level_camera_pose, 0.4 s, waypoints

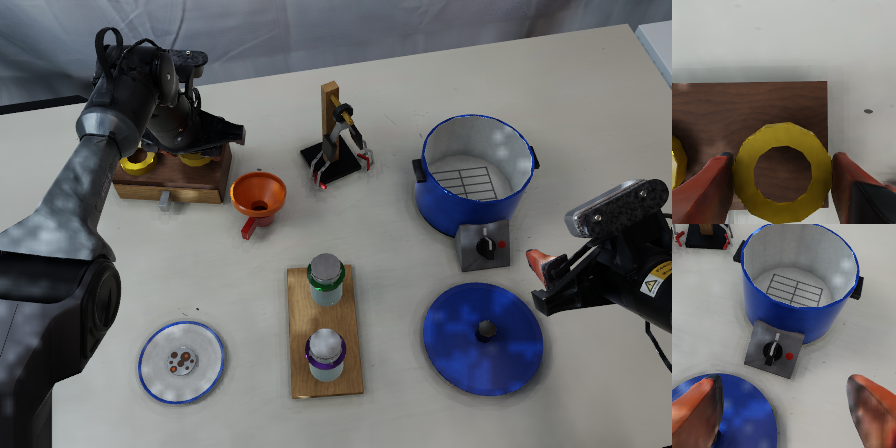R 244 551 306, -26 67 70, 90 -9 42, 65. L -195 657 517, 3 95 31, 99 0 -10, 50. Camera 743, 0 86 52, 100 0 0
R561638327474567570590491542065 L451664379503595531599500490050

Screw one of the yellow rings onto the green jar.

R559644329478581554563469572066 L490664362512595528592500460038
